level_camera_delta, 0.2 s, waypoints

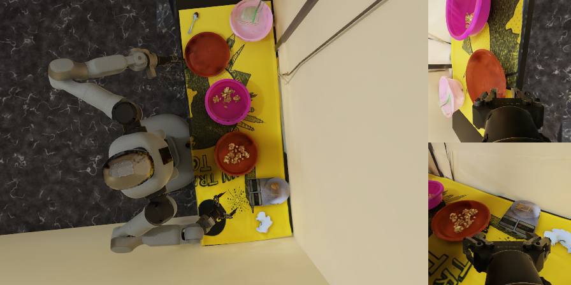R 95 1863 -361, 67 59 45, 58 -3 -82, 102. L -181 1935 388, 67 73 14, -71 68 -16, 36. Camera 1994, 0 100 -3, 100 0 0

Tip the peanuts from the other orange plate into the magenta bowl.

L508494463500509500501
